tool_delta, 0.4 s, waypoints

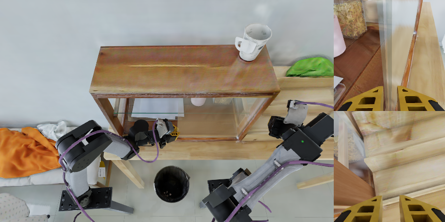R 379 640 318, 12 63 77, 97 9 -22, 13. L 24 801 349, 93 21 29, 29 0 -96, 10. Camera 889, -2 87 49, 100 3 0

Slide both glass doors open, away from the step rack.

R429437523505512487487 L497486470507502499490
